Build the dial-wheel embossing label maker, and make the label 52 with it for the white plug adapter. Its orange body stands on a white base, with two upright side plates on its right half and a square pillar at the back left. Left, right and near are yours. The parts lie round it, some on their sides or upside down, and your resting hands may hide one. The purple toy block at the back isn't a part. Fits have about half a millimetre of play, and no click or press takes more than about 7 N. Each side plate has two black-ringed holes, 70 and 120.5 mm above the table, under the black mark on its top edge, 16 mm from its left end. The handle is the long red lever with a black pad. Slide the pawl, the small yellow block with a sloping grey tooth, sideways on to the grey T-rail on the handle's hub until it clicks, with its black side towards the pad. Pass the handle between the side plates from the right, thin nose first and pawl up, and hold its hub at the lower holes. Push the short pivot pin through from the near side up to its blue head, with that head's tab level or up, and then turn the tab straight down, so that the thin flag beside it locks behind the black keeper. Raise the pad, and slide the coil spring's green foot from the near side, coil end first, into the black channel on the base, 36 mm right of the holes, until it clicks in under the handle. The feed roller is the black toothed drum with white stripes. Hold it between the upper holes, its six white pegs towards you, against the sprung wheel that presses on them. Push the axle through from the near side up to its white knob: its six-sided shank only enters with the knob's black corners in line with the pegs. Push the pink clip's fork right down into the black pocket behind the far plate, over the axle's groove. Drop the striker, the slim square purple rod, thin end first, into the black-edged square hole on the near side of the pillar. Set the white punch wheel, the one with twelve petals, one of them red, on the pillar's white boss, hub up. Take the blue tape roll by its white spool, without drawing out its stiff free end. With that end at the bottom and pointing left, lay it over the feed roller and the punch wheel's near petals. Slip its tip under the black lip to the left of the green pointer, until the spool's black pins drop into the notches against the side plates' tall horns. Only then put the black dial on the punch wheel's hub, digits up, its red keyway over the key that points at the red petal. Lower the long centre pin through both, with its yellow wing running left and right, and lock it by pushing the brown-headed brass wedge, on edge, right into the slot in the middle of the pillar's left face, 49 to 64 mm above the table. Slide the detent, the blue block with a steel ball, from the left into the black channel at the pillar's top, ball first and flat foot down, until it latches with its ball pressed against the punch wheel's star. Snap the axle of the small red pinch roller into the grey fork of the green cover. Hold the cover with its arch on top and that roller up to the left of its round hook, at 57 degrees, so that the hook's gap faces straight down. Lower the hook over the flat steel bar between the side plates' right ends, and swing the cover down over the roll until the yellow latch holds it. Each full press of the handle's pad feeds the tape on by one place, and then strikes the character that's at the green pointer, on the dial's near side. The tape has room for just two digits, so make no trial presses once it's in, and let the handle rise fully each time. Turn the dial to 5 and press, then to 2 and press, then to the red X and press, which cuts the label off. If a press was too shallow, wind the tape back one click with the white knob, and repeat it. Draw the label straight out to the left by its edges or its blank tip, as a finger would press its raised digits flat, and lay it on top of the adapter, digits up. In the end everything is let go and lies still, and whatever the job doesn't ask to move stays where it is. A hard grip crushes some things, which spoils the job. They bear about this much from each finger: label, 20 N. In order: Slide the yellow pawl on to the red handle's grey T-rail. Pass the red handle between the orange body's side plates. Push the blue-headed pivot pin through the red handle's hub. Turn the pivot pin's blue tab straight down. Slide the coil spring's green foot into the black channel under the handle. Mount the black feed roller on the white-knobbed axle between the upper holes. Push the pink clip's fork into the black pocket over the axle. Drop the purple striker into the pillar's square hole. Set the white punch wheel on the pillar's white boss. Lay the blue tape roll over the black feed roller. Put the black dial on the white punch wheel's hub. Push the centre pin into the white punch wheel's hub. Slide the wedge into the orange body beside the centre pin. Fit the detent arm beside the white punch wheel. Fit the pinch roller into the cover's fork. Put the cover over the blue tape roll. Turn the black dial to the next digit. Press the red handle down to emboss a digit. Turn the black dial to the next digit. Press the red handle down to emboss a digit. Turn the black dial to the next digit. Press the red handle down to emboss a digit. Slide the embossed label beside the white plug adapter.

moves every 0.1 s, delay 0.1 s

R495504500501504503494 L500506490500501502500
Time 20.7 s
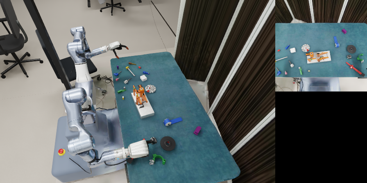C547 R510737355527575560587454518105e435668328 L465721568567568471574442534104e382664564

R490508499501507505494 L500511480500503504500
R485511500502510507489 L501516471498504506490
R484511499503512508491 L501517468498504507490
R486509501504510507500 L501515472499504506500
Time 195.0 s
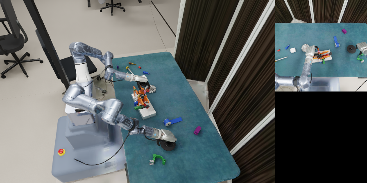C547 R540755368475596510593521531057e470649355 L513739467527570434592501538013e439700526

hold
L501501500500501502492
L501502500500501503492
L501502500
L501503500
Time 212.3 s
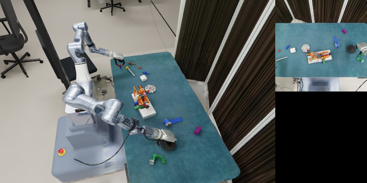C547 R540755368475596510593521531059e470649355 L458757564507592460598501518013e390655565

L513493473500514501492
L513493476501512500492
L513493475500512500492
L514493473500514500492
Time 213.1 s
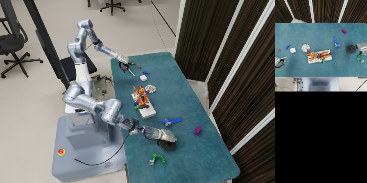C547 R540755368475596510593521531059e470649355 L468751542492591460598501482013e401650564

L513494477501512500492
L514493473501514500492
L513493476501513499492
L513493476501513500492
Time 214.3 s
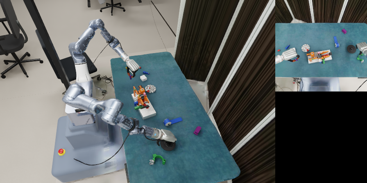C547 R540755368475596510593521531059e470649355 L485742511472591470576502435013e425646555

L512493474500513499492
L513493471500514500492
L512493473500513500492
L512494474500513500492
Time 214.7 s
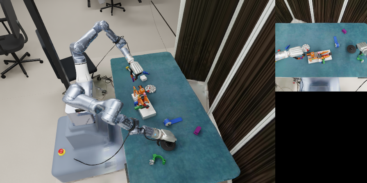C547 R540755368475596510593521531059e470649355 L490739500467591475563501422013e435646548

L514493472501515500492
L512493473500513499492
L509495477500511499492
L507497481500509500492
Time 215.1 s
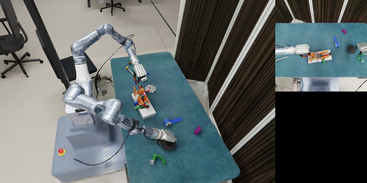C547 R540755368475596510593521531059e470649355 L495737491464591481550502414013e442648541

L506496481500509500492
L505497485500507500492
L503499490500505500492
L501501492
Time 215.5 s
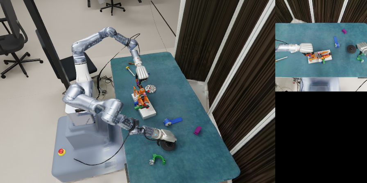C547 R540755368475596510593521531059e470649355 L498735485462591485541502409013e447651535

L500503493
L500503493
L501503492500501500492
L501503492
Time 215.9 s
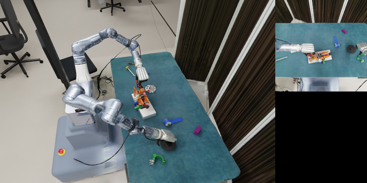C547 R540755368475596510593521531059e470649355 L498736482462591486540502408013e448652534

L501503493
L501502496
L500500497
hold
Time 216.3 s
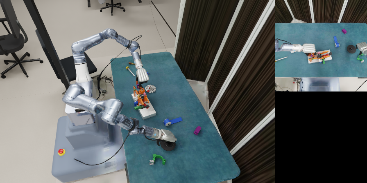C547 R540755368475596510593521531059e470649355 L498737480462591486539502408013e449652533

hold
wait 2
L501503499500502500492
L501506499
L498507498499503500492
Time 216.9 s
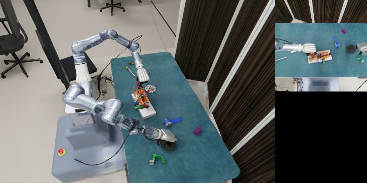C547 R540755368475596510593521531059e470649355 L499738480462591486538502408013e450654532

L498507499
L498508500
L498508500
L498508501
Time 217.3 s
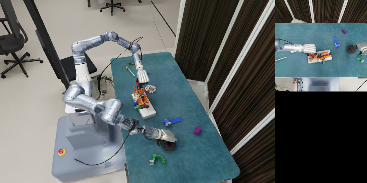C547 R540755368475596510593521531059e470649355 L499740479462591486536501407013e450657531

L499508501
L498507500
L498507500
L499508501
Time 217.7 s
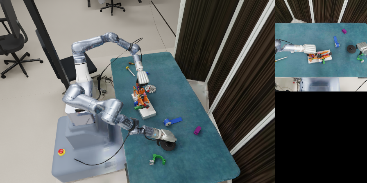C547 R540755368475596510593521531059e470649355 L499743479462591486536501407013e451659531

L499508501
L498508500
L498508500
L499506500
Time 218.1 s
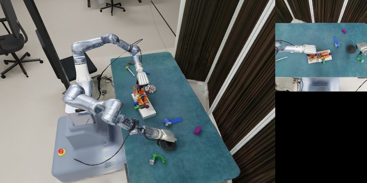C547 R540755368475596510593521531059e470649355 L499746480462591486536501407013e451662531

L499505500
L499504500
L498504500
L498504500
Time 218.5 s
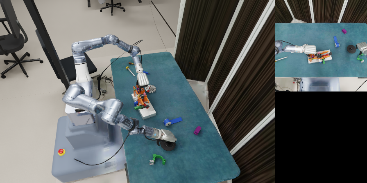C547 R540755368475596510593521531059e470649355 L499747479462591486536501407013e451664530

L499504500
L499504501
L500500500
hold
